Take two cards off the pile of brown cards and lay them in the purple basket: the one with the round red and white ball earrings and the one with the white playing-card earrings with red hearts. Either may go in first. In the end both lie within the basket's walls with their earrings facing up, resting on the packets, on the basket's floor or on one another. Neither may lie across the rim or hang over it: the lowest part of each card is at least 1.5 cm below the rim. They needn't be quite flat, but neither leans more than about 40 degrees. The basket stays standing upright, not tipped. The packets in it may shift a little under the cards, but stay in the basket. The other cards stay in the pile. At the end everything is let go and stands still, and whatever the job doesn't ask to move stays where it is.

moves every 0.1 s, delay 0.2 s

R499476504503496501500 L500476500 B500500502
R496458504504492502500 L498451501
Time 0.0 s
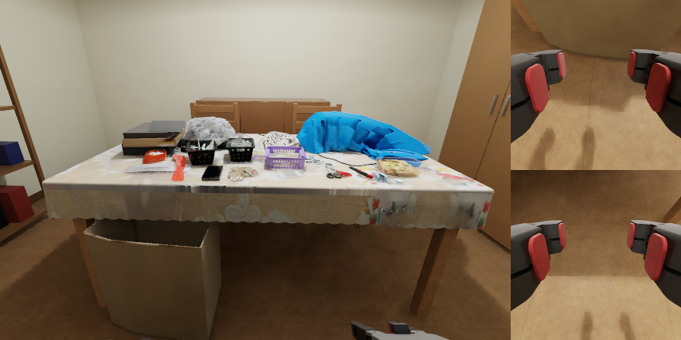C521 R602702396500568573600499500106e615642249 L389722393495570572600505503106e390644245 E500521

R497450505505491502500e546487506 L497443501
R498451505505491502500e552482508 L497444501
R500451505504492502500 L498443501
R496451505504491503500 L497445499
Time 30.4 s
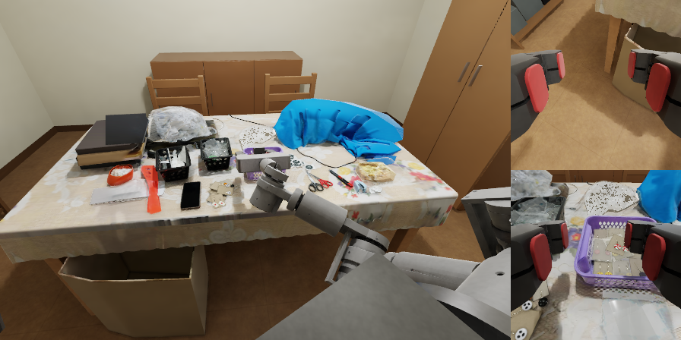C536 R497643473486543589599501514094e566619336 L323670308458569558584505554106e421631215 E468536

R492500488501499501508
R492500488502499501500
R493500488502499500509
R494500491
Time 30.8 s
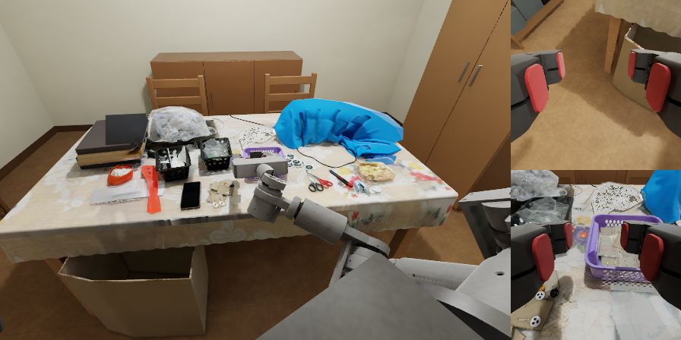C536 R494644468485541590599502516102e566621333 L323670308458569558584505554106e421631215 E468536

R494500491501500500504
R493500490502500501514
R492501488
R492501488501499500500
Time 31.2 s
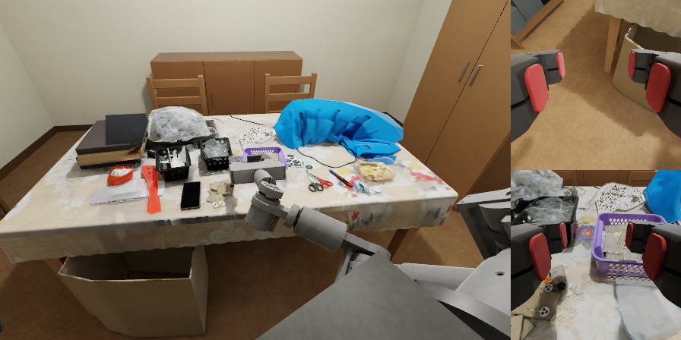C536 R492644464484539591599501516101e565623330 L323670308458569558584505554106e421631215 E468536

R492501488502499500500
R493500488
R492500488501499500500
R494500491
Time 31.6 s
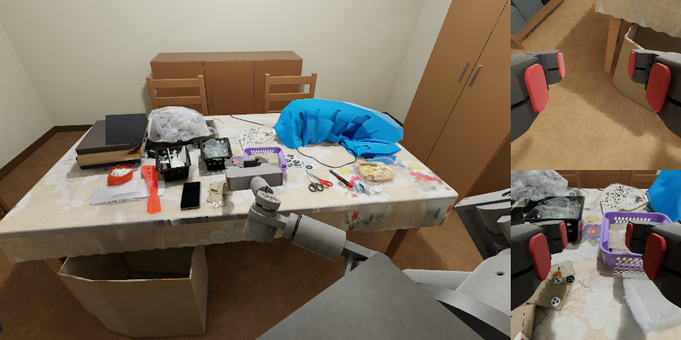C536 R488644459483537591598501517106e565625327 L323670308458569558584505554106e421631215 E468536

R495501491502499500506
R493502490
R492503488502499501500
R492501488
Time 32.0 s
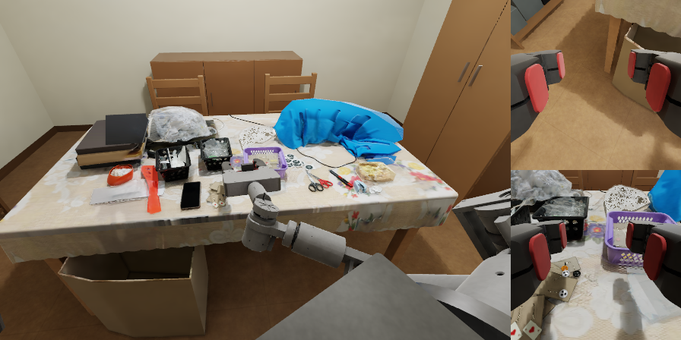C536 R486645455483535592598501518106e565626324 L323670308458569559584505554106e421631215 E468536

R493501489502499500500
R492502488
R492503488502499500500
R494501491
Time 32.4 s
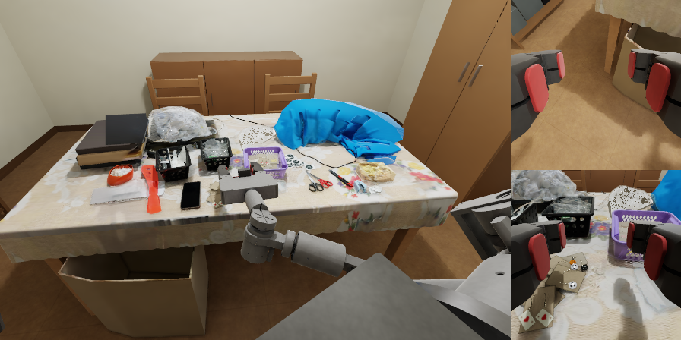C536 R482646450481533593598501520106e565628321 L323670308458569558584505554106e421631215 E468536

R495502492
R493503490501499501500
R492503488502499501500e504501498
R493504488502499500500e503500499
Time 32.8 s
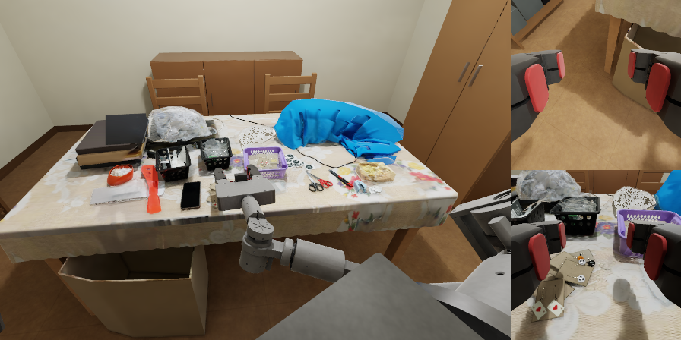C536 R479647446479531593598502521106e565629319 L323670308458569558584505554106e421631215 E468536

R493503488502499500500
R492503488
R493504489502499500500
R495502492
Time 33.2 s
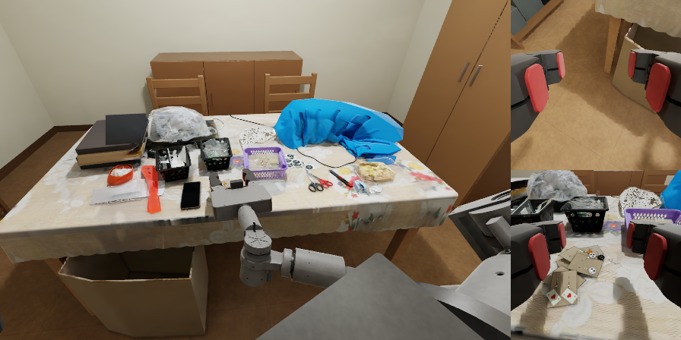C536 R476648441478528593597501523106e566629318 L323670308458569558584505554106e421631215 E468536

R495502492502500501500
R493503490
R492502489502499500500e500499500
R492503488e502500501
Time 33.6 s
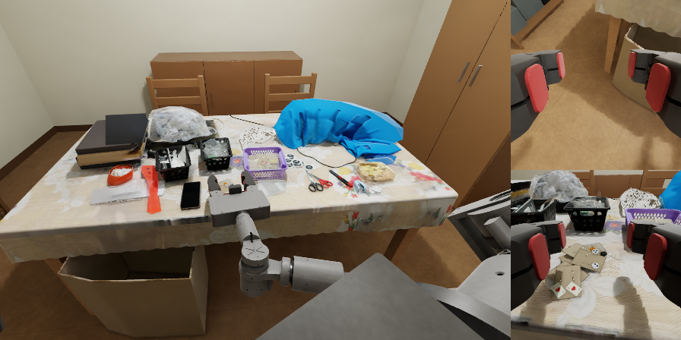C536 R473650437477525594597502523106e565630316 L323670308458569558584505554106e421631215 E468536

R493503489502499500500
R494503491
R494502491501499501500
R494502491
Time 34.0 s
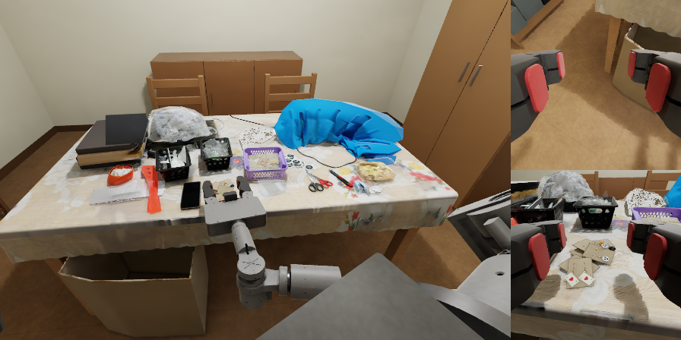C536 R470651433476523594597501525106e565630315 L323670308458569558584505554106e421631215 E468536

R496502494501499500500
R497502496
R497504496
R497504495
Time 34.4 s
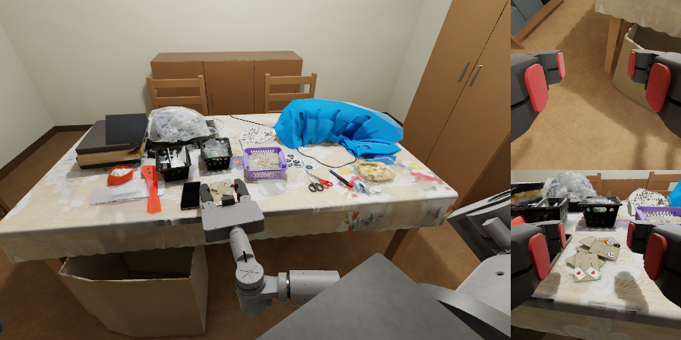C536 R468652430474522594597501526106e564630313 L323670308458569558584505554106e421631215 E468536

R497503496e499497504
R498503496e499497506
R499504497
R499503498
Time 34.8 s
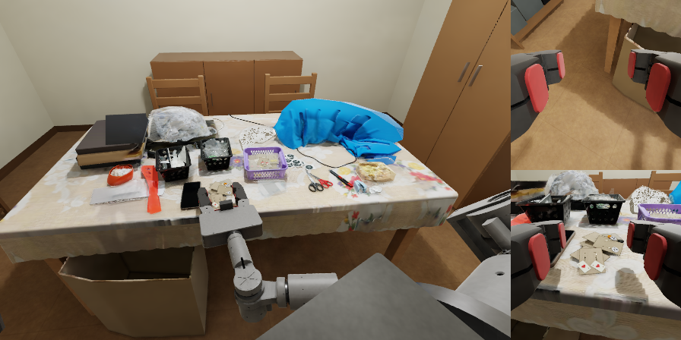C536 R466655427474522594596502527106e564630313 L323670308458569558584505554106e421631215 E468536

R498502498
R498502497
R498502497
R499501498
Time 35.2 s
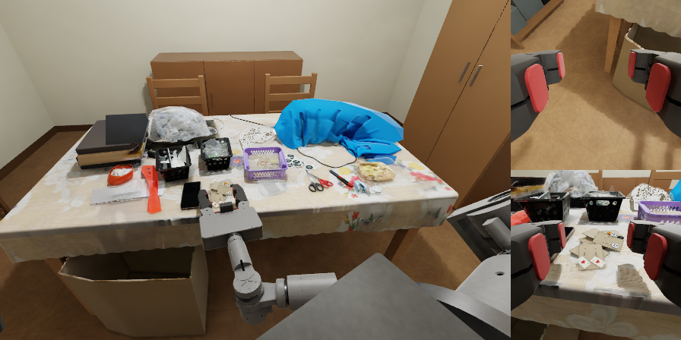C536 R466656427474522594597501526106e564630314 L323670308458569558584505554106e421631215 E468536

R499501498
R499502498
R499502498e499497506
R499502498e499497506
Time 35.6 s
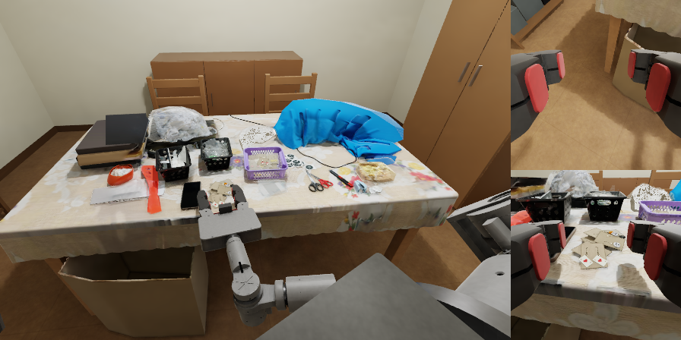C536 R466657426474522594597501526106e563630314 L323670308458569558584505554106e421631215 E468536

R499502499
R499501499
R498501498
R499501499
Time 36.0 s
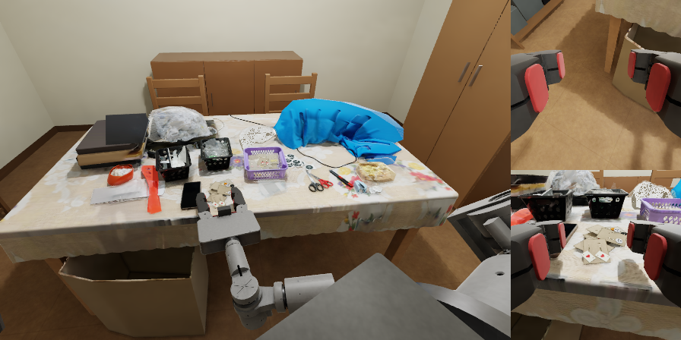C536 R465658425474523594597501526106e563629314 L323670308458569558584505554106e421631215 E468536

R500500499
hold
hold
hold
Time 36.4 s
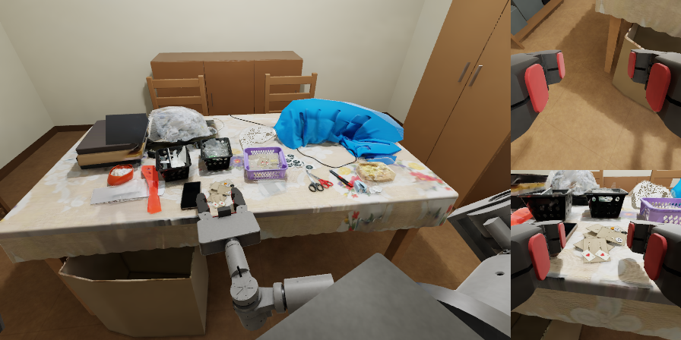C536 R465659424474522594597501526106e562629314 L323670308458569558584505554106e421631215 E468536

R500500501
R499502501501501500500
R499503501
R498502501
R498501501
R499502501500501500500
R500503501
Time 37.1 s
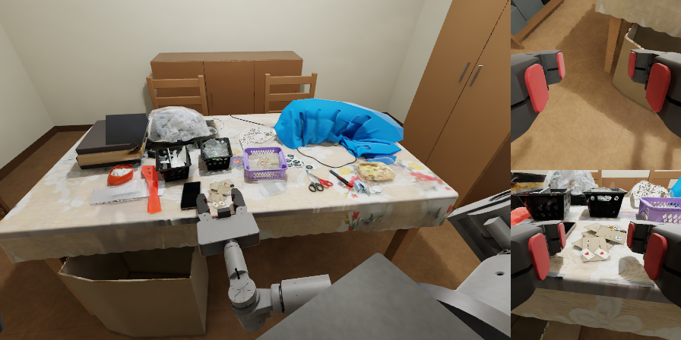C536 R465660425476522595597501525106e561629314 L323670308458569558584505554106e421631215 E468536

R499502501e496496506
R499502501500501500500e495495506
R500503501
R499503501
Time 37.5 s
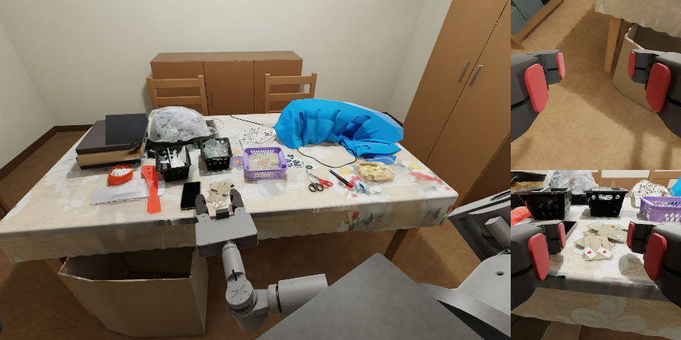C536 R464661425476521595597501524106e559628315 L323670308458569558584505554106e421631215 E468536

R500502501
R500502500
R500503500
R500503500
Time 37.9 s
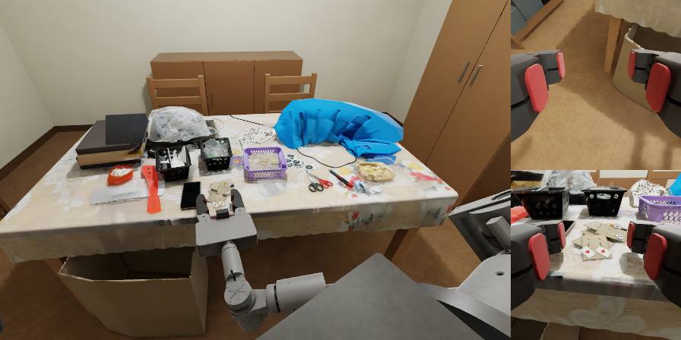C536 R465662426477521595597501523106e558627315 L323670308458569558584505554106e421631215 E468536

R500503500e496496505
Re496496506
R500502501
R500503501
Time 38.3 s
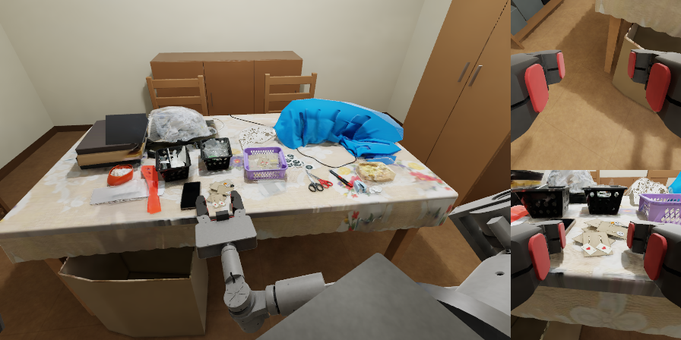C536 R464663425477521595597502523106e558627316 L323670308458569558584505554106e421631215 E468536

R500503500
R500500500
R500500500
hold
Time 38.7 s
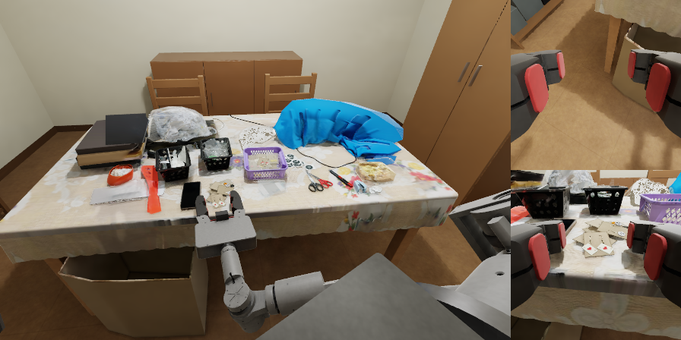C536 R464663425477521595597502523106e557627316 L323670308458569558584505554106e421631215 E468536

hold
R502499500
R504497501
R504498501
R503499500
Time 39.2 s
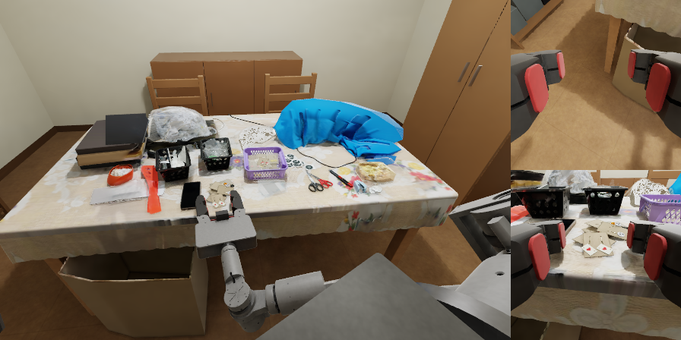C536 R464663426477521595597501524106e558627317 L323670308458569558584505554106e421631215 E468536

R503500500
R503500501500501500500
R503500501
R503500500
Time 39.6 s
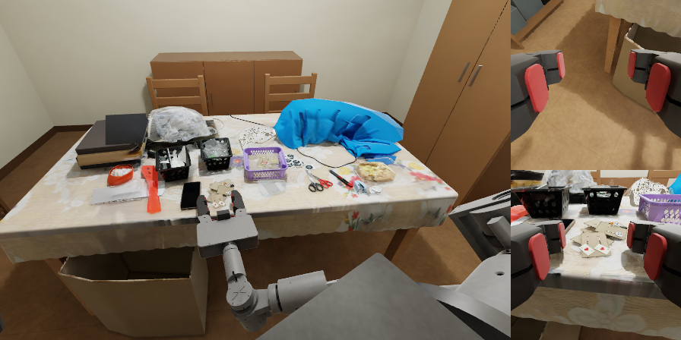C536 R465663426477521595597501523106e559627317 L323670308458569558584505554106e421631215 E468536

R502499500
Re501498505
Re500497505
hold
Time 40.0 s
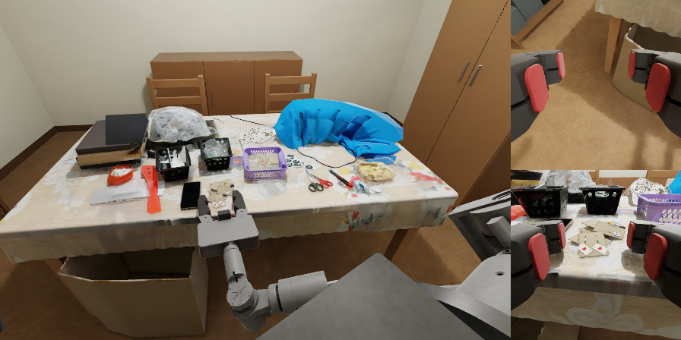C536 R466664426477521595597500523106e559627317 L323670308458569558584505554106e421631215 E468536

hold
hold
hold
hold
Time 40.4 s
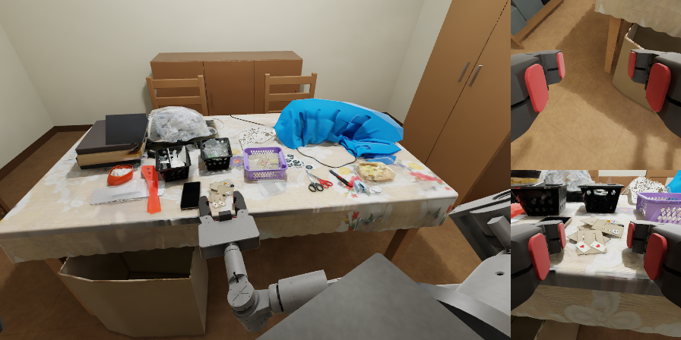C536 R467664426477522595597501523106e560627318 L323670308458569558584505554106e421631215 E468536

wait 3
R500501500
R500503500
R500503500
hold
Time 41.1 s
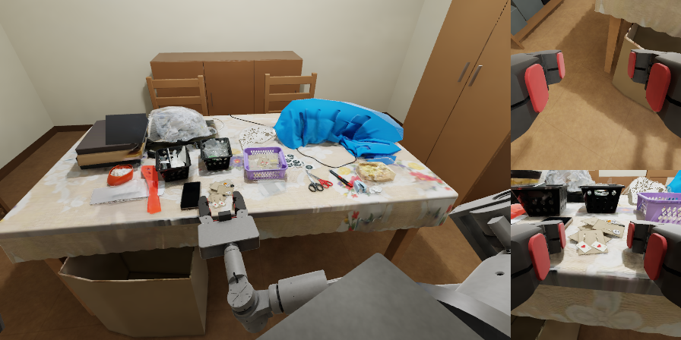C536 R467664426478521595597501523106e560627318 L323670308458569558584505554106e421631215 E468536

R500501500
R500502500
R500503500
R500503500
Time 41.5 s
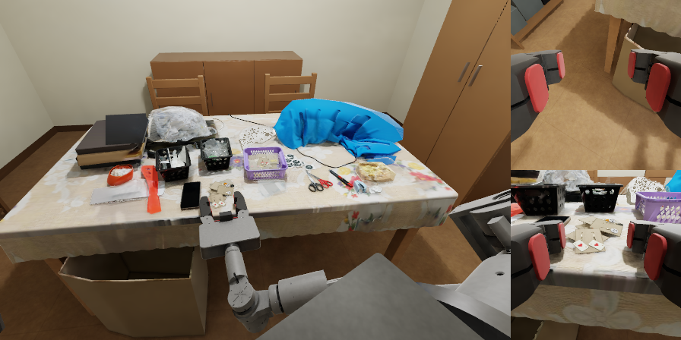C536 R468665426478521595598501522106e559627318 L323670308458569558584505554106e421631215 E468536

R500502500
R499502500
R500500500
R500500500
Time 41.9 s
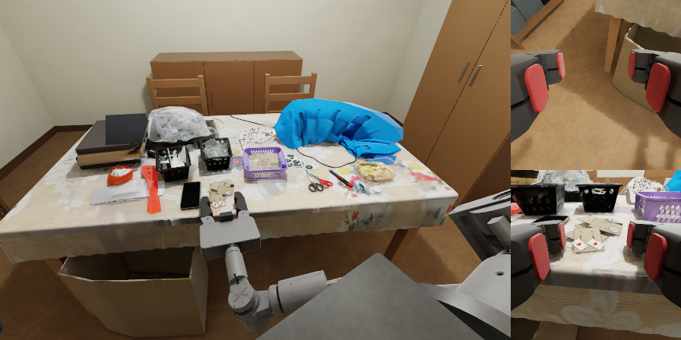C536 R468665427478521595598501522106e559627318 L323670308458569558584505554106e421631215 E468536

hold
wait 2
R497500500500500500460
R495500500500500500460
R494500500500500500460
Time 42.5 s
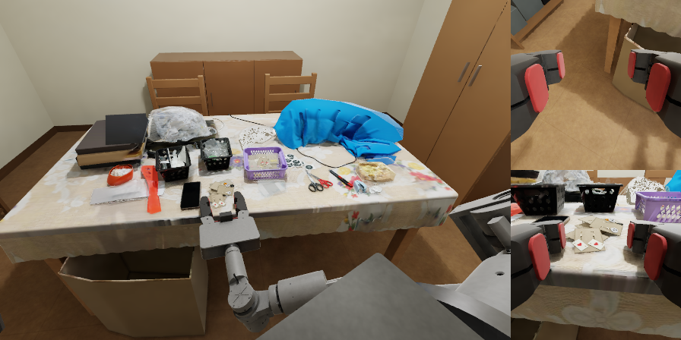C536 R467665427478521595598501522056e558627317 L323670308458569558584505554106e421631215 E468536

R493500500500500500460
R495499503500500500462
R497499505500500500479
R498498506500500500485
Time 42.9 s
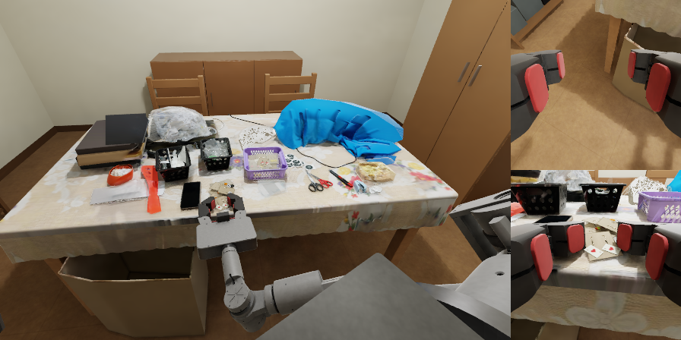C536 R465666427478521595597500522025e556626317 L323670308458569558584505554106e421631215 E468536

R498498506500500501485
R499495504500500501485
R500491502
R501480501e504496512
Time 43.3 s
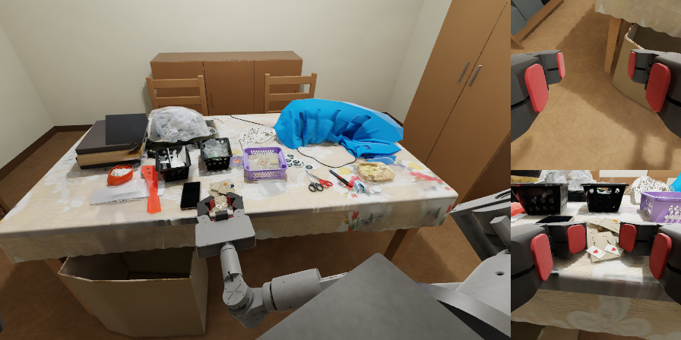C536 R464666429478521595597501523025e556625319 L323670308458569558584505554106e421631215 E468536

R502469500e506495514
R508479504499501499490
R511491507498501499490
R512495508
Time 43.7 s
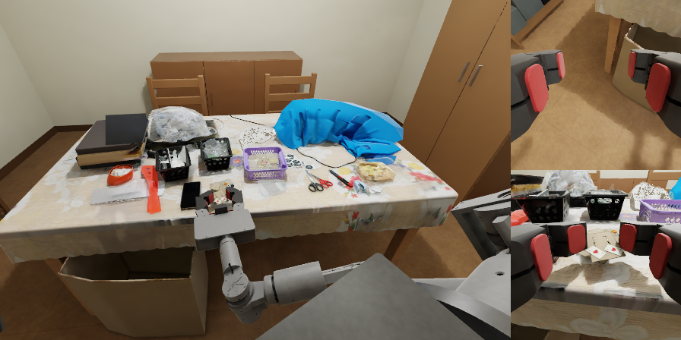C536 R463656428477521595597501523025e558624322 L323670308458569558584505554106e421631215 E468536

R513495508498501500490
R511495508497501500490
R512495508
R512494508498501499490
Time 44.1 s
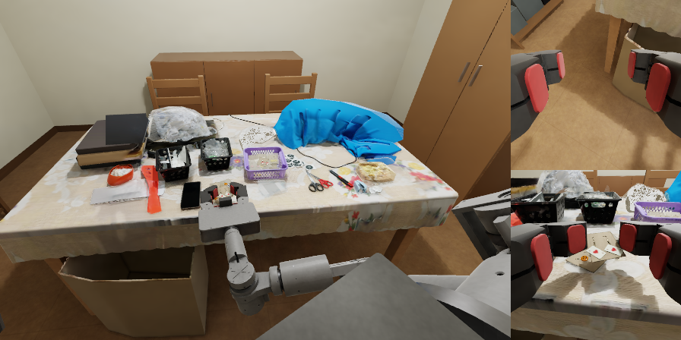C536 R469655432479525594598501522025e562624325 L323670308458569558584505554106e421631215 E468536

R508496505
R508498505498501500490
R510498507
R512497508498501499490
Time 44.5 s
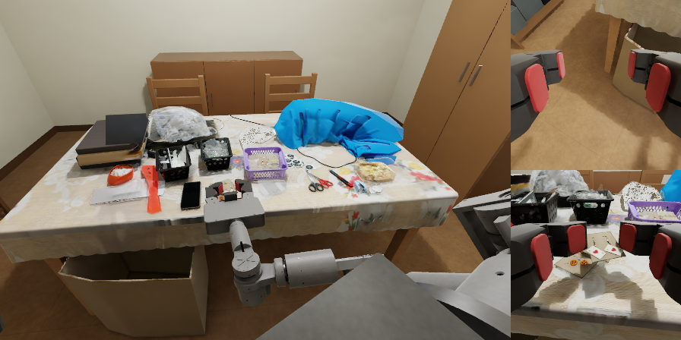C536 R472653434480528594598501521025e564624327 L323670308458569558584505554106e421631215 E468536

R512498508
R513498508498501500490
R513497508497501500490
R512497508
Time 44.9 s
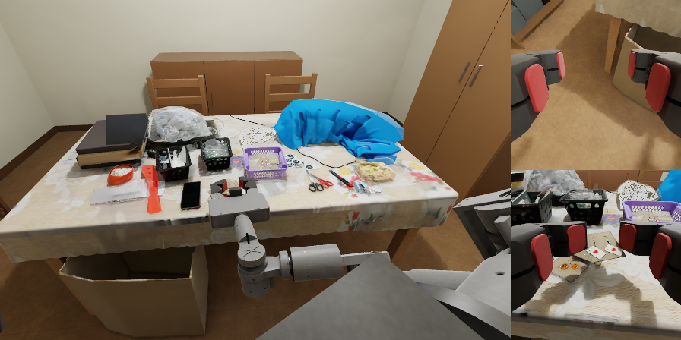C536 R478652438481530593598501519025e567623329 L323670308458569558584505554106e421631215 E468536

R512497508498501499490
R512498508497501499490
R512498508
R512497508498501500490
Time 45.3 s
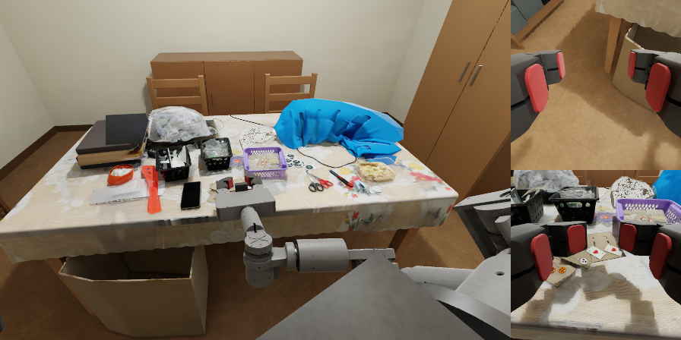C536 R483651441482534592598501518025e570623331 L323670308458569558584505554106e421631215 E468536

R512497508498501499490
R512497508498500499490
R513498508497501500490
R512498508
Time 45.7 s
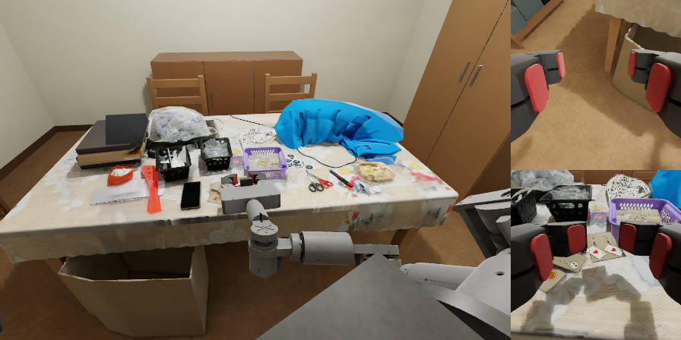C536 R488650444483537591598501518025e573622333 L323670308458569558584505554106e421631215 E468536

R512497508498501500490
R507498505
R506498505499500499490
R510497507498500499490
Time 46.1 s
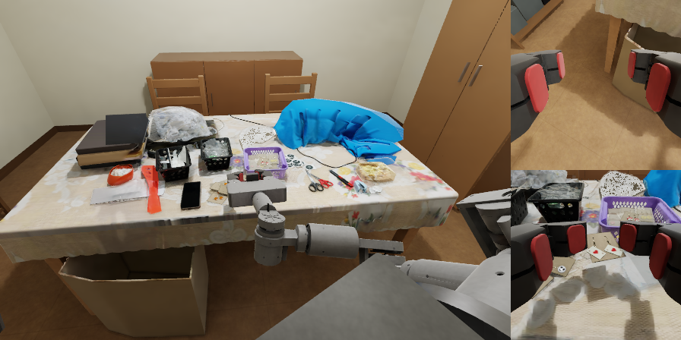C536 R492650447485540591599502516025e576621335 L323670308458569558584505554106e421631215 E468536

R512497508498501500490
R513497508498501500490e503499501
R512498507497501499490
R512498508
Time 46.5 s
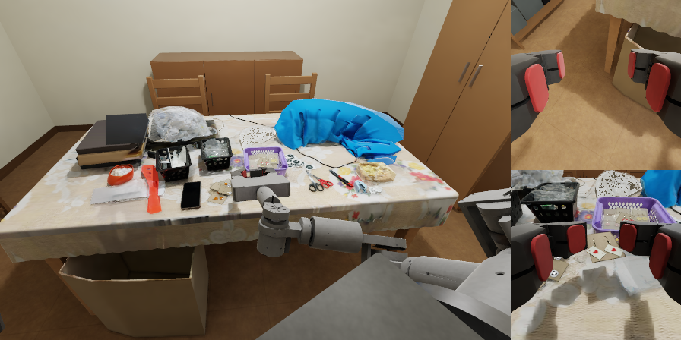C536 R496649450486542589599501515025e578620337 L323670308458569558584505554106e421631215 E468536

R512498508498501500490
R512497508498501500490
R507498504
R506499504499500499490
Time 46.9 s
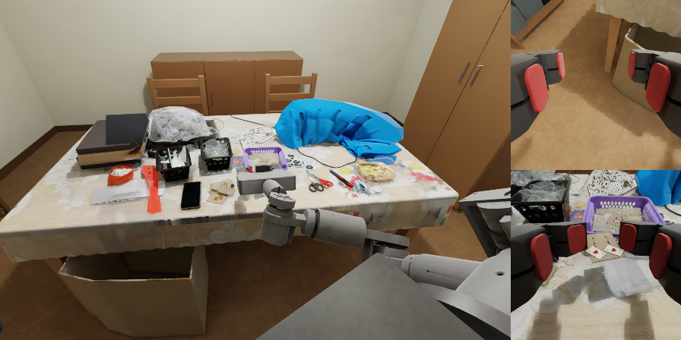C536 R501648454487545588599501514025e579619338 L323670308458569558584505554106e421631215 E468536

R508498505498500499490
R508498505
R508498506499501500490
R507498505
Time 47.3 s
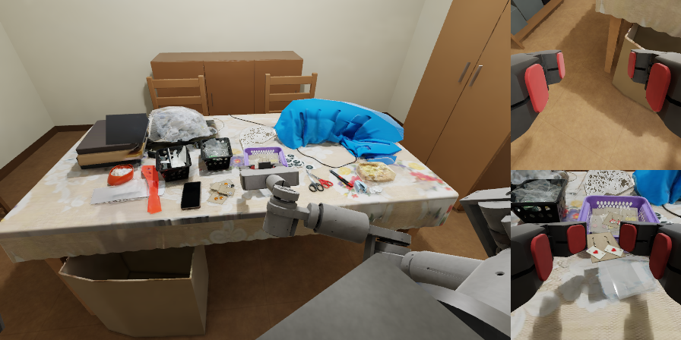C536 R504647455488547587599501514025e581618340 L323670308458569558584505554106e421631215 E468536

R506498504499501500490
R505499503
R505499503499500500490
R505498503
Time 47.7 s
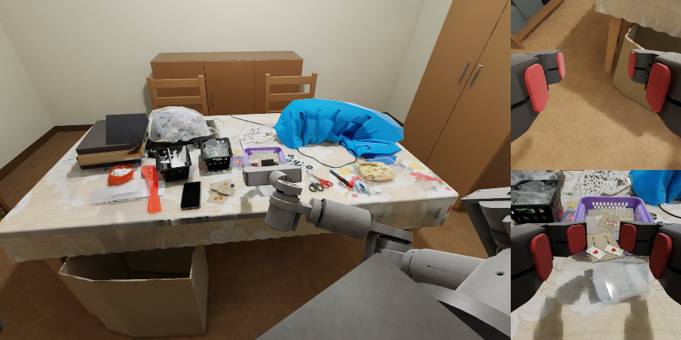C536 R507647457488548587599501513025e581617341 L323670308458569558584505554106e421631215 E468536

R504498503499500499490
R504499503
R503499502
R503499502499501500490
